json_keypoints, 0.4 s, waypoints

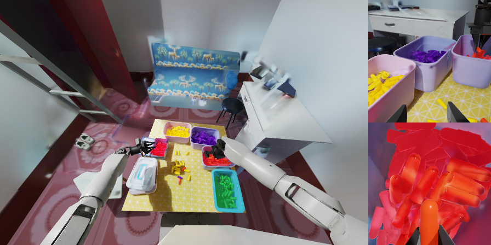R 523 -180 131, -1 5 -100, 97 26 0, 14. L 556 277 253, 35 -93 -7, -94 -35 -1, 34. Base. Camera 159 61 1003, 63 0 -78, 0 -100 0
{"right": {"points": [524.8, -185.6, 251.2, 506.8, -183.8, 131.3, 539.5, -175.2, 131.3]}, "left": {"points": [514.1, 388.9, 262.0, 530.8, 267.5, 252.9, 581.0, 286.2, 253.3]}, "base": [0.0, 0.0, 0.000]}

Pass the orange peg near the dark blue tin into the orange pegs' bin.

{"right": {"points": [524.3, -173.7, 215.3, 508.8, -177.0, 95.3, 539.3, -168.7, 95.3]}, "left": {"points": [511.5, 432.7, 267.0, 531.4, 311.7, 255.9, 582.3, 332.5, 256.9]}, "base": [0.0, 0.1, 0.001]}
